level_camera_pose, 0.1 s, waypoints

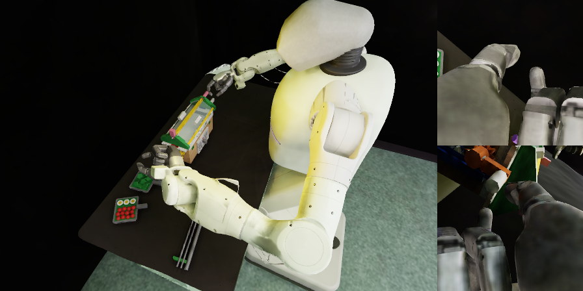R -19 714 953, -33 34 -88, 86 -29 -43, 27, tips -32 -79 199, -28 -110 198, -15 -76 100, 4 -80 92, 22 -87 79. L -252 605 453, -98 5 20, 20 7 98, 24, tips -33 88 194, -31 118 192, -12 79 98, 5 80 91, 24 86 80. Camera 863, 0 76 65, 100 0 0
R495679488467534412586471457027t500500500i500500500m500500500r500500500l500500500 L437651363402505520520507598024t500500500i500500500m500500500r500500500l500500500

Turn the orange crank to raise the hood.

R495679487467534412585471457029t500499500i500501499 L437651363402505520520507598026t500501500i500499500
